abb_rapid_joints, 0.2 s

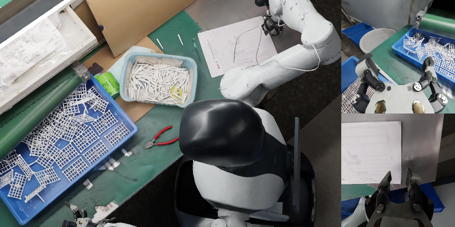R joints -25 68 -19 -103 28 0 53, -142 -614 48, 0 -1 -100, -92 -39 1, 41. L joints 70 -84 -94 -118 76 -5 -53, 562 250 203, 96 -13 -24, -13 -99 3, 120. Camera 183 245 1694, 3 -27 -96, -99 -11 0
T_ROB_R: MoveAbsJ [-24.6,67.8,-18.9,-103.5,27.5,-0.1,53.3], vmax, fine, tool0;
T_ROB_R: g_MoveTo 40.8;
T_ROB_L: MoveAbsJ [70.4,-84.2,-93.8,-117.6,76.0,-5.2,-53.1], vmax, fine, tool0;
T_ROB_L: g_MoveTo 120.2;

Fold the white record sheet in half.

T_ROB_R: MoveAbsJ [-23.2,66.6,-21.0,-102.5,26.5,-0.3,52.0], vmax, fine, tool0;
T_ROB_R: g_MoveTo 39.7;
